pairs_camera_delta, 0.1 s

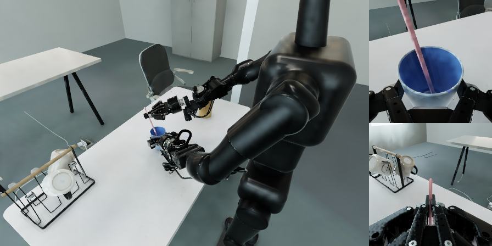R -173 -34 917, -93 35 8, -15 -60 78, 6. L -132 67 999, -44 -16 88, 88 -29 38, 75. Camera 736, 0 -79 -61

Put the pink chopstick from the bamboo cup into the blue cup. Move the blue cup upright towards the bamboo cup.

R: position x=+1 y=+2 z=+0 rotation rx=+0.1 ry=+0.0 rz=-0.1 grip=-6 | L: position x=+0 y=+0 z=+0 rotation rx=-0.1 ry=+0.1 rz=+0.1 grip=-41
